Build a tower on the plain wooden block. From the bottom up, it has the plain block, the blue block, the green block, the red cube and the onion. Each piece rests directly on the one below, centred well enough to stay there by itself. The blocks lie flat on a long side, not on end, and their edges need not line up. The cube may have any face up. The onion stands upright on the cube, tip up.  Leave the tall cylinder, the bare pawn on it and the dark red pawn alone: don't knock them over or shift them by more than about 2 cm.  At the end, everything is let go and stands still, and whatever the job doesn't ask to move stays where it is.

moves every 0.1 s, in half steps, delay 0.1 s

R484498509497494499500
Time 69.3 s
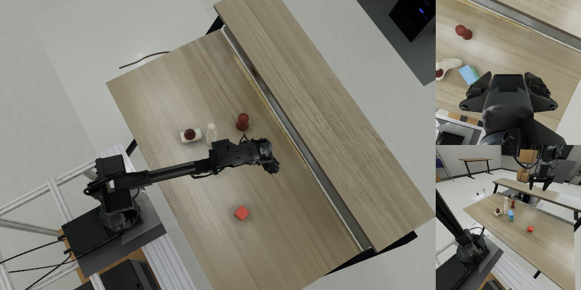C573 R526717311523596516423508563051

R468500517496488502500
R439510536492474501500
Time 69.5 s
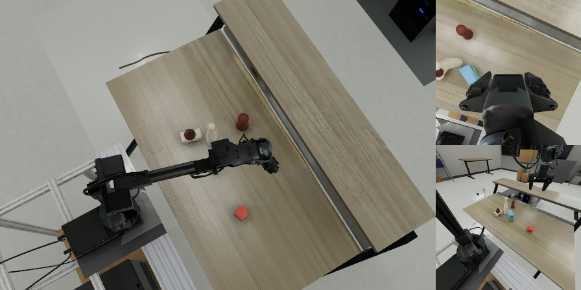C573 R525717311523596516423508563051

R416518553487462499500
R398518570484446503500
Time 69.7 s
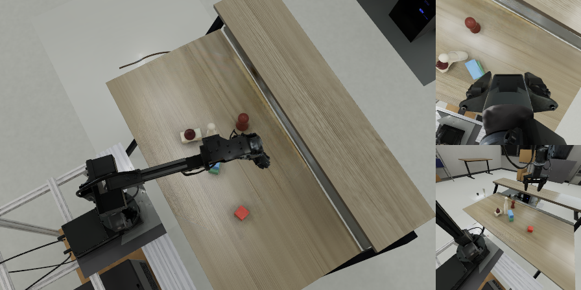C573 R518719315520597514416509554051

R388516577480434505500
R387514581480428505500
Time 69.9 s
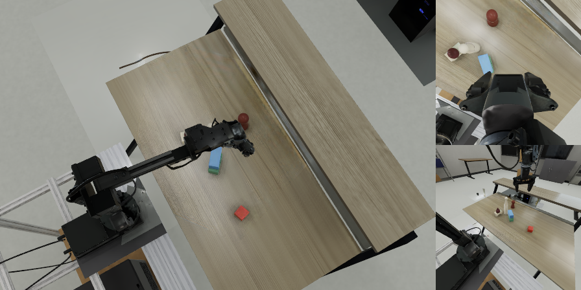C573 R509721321517598512407512536051

R388516587483424506500
R399534583484426507500
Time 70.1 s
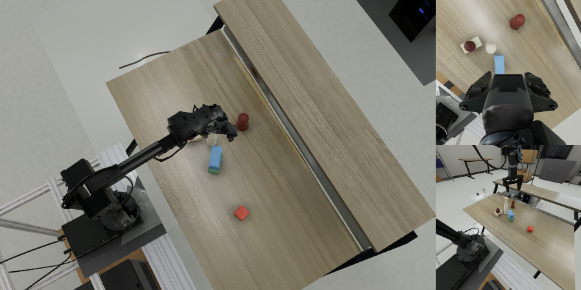C573 R501722327515598510402513518051

R407552577483428510500
R430584553485432511500
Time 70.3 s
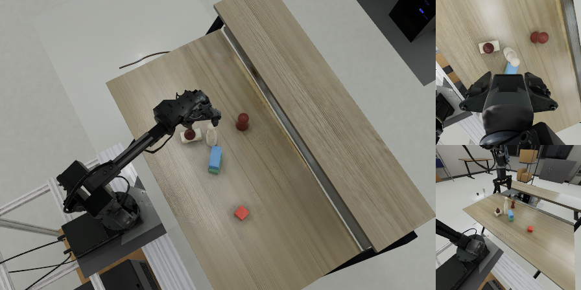C573 R489725337510599508402511485051

R447614534487434515500
R471622509487450515500
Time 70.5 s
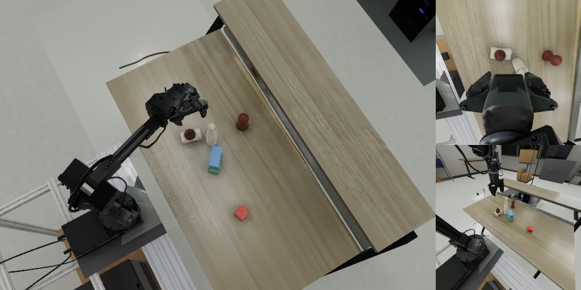C573 R483733342507600505409508459051

R491618491488462512500
R497586488491478510500
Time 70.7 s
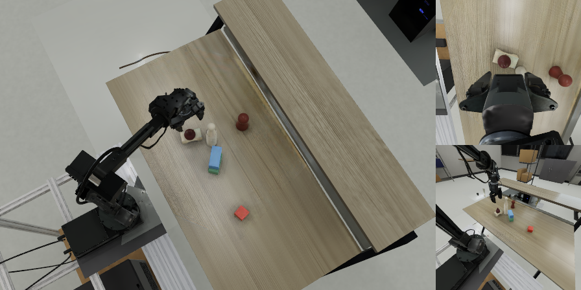C573 R482742343504600503416505446051

R498558490493492510500
R499536494496498506500
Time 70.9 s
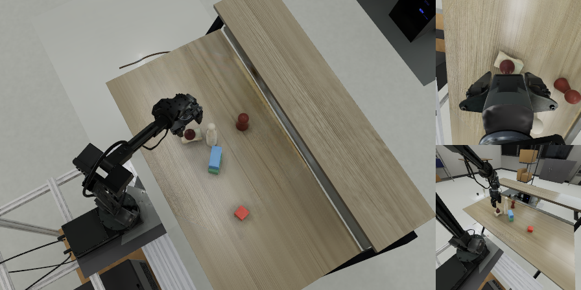C573 R481752343502600500424501436051

R498526495
R497516497
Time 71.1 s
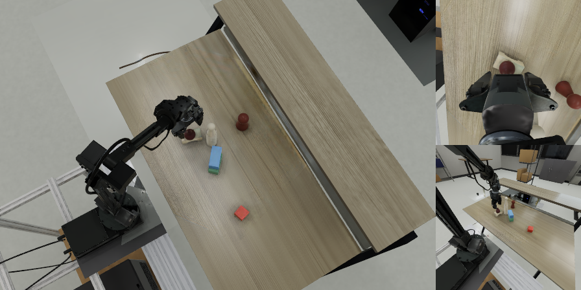C573 R481755343501600500424501435051

R498510496
R498508496
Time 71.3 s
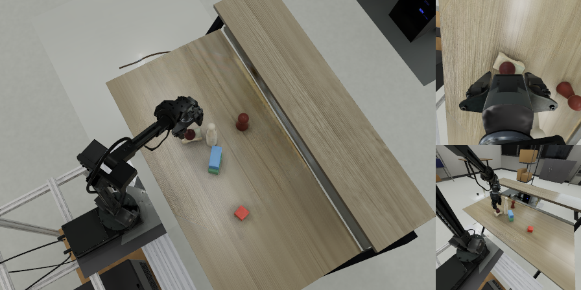C573 R481755343501600499424500435051

R498506496
R498506496
R498508496
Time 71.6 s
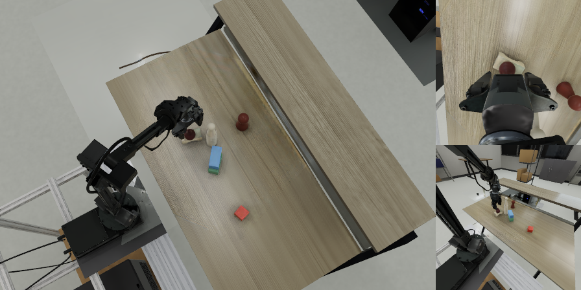C573 R481756343501600499424500435051

R498506496
hold
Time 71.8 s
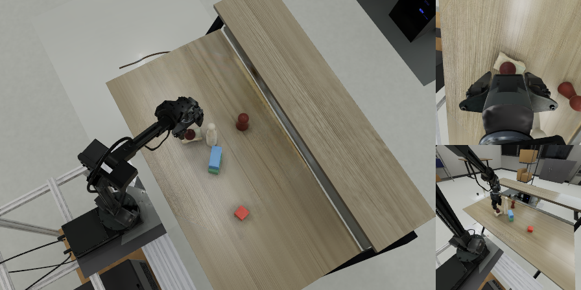C573 R481756342500600499424500435051

hold
hold
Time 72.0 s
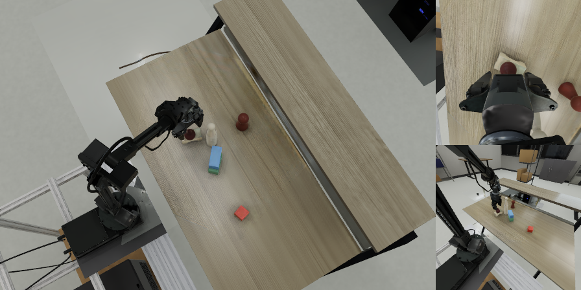C573 R481756342500600499424499436051

R499512498
R502524499
R499532498502500499500
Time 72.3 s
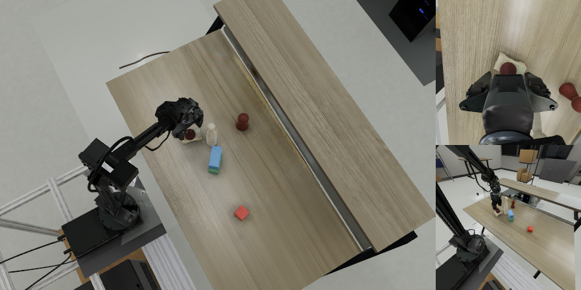C573 R481758342500600499424499436051

R501536497
R498532496
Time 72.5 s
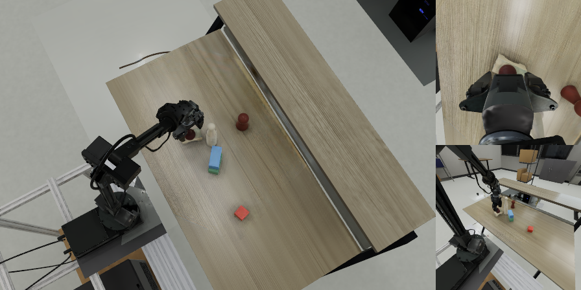C573 R481761342500600500424500436051

R499526498
R500518500
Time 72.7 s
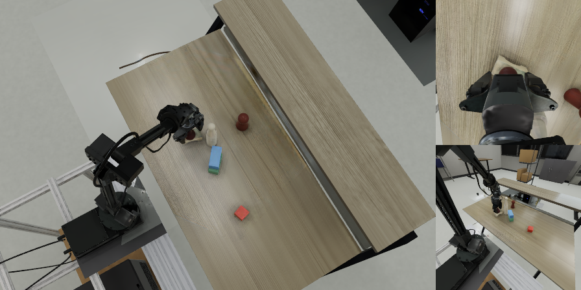C573 R481764342500600500424500436051

R500512500
R500504500500502500460
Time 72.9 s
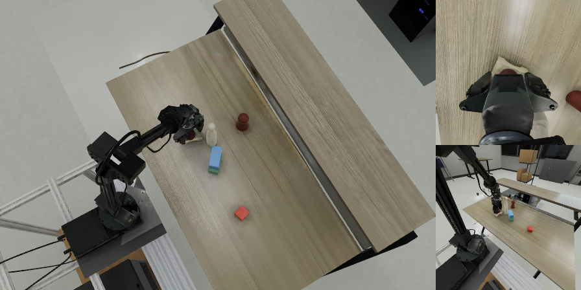C573 R481766342500600500424500436051

R498502501500502500460
R500500500500500500464
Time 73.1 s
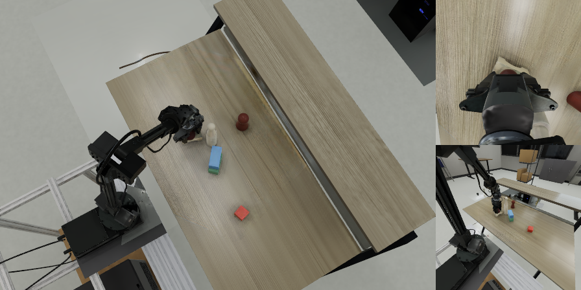C573 R481766342500600500424500436034

R500500500500500500469
R500500500500500500469
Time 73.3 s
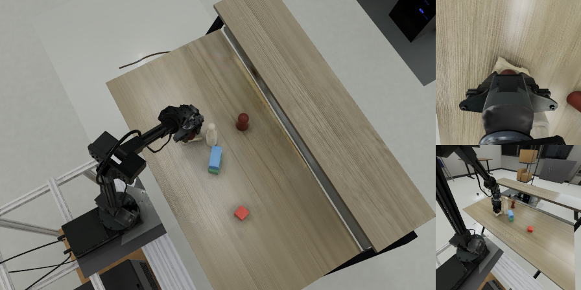C573 R481766342500600500424500436032

R501500502500500500469
R497482499502500499490
R497462497
R492462521
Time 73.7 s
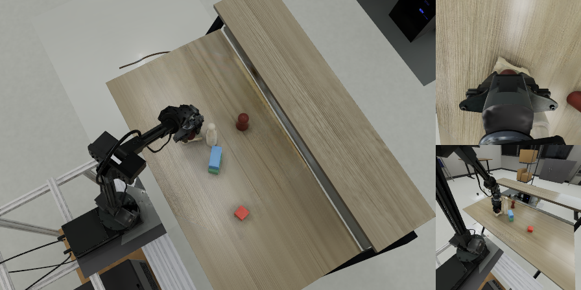C573 R481766342500600500424500436032

R492464550
R470488575
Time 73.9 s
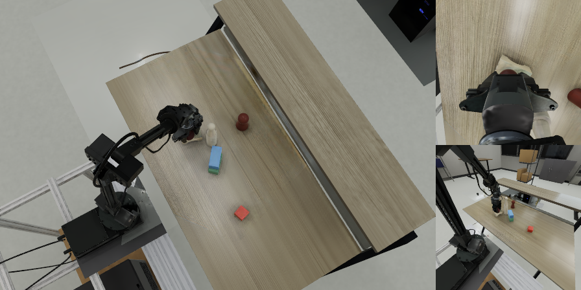C573 R480763342499600499423499436032

R444510591500496500490
R441534583498492501490
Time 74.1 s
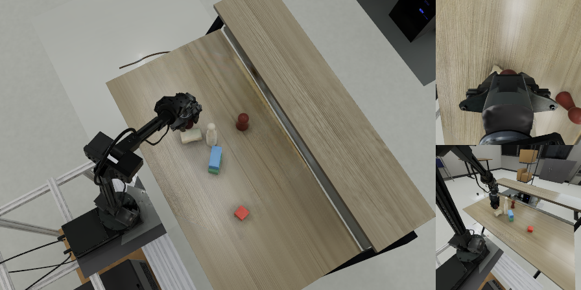C573 R478761350501600502422502438032

R450544575500494500490
R470542546
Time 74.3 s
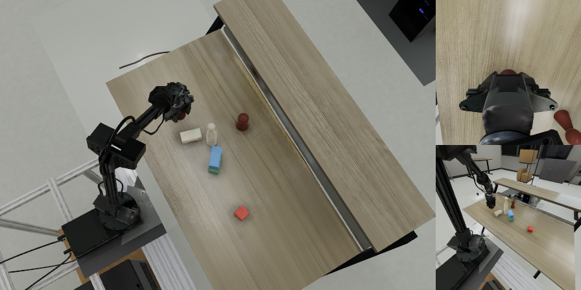C573 R473765358500600500423500437032

R486538524
R493528510
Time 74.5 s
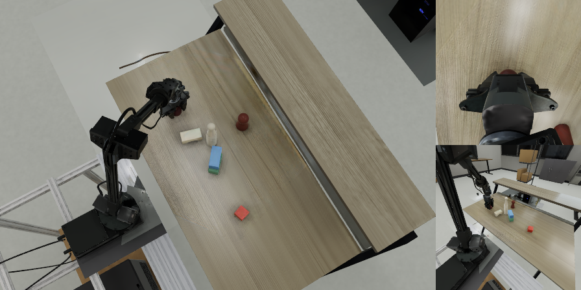C573 R470769361499600499424499435032

R499518507
R499510507
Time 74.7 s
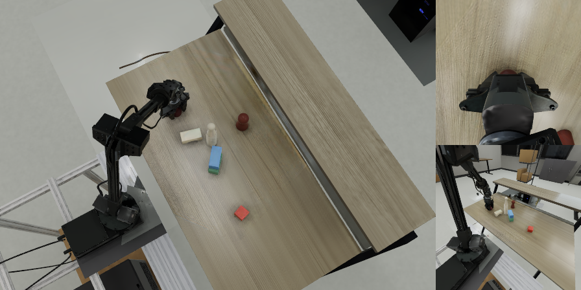C573 R470772361499600499424499435032

R498506505
R498502505502500499520
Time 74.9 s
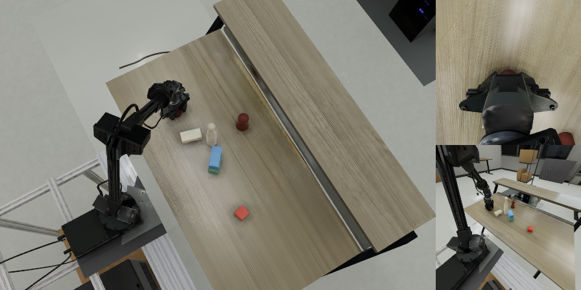C573 R470773362499600499424499435032

R498500505502500499520
R498498505500500500516
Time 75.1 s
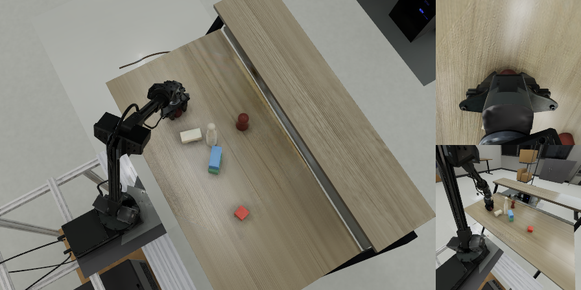C573 R470773362500600499424499435041

R498498505
R497498503
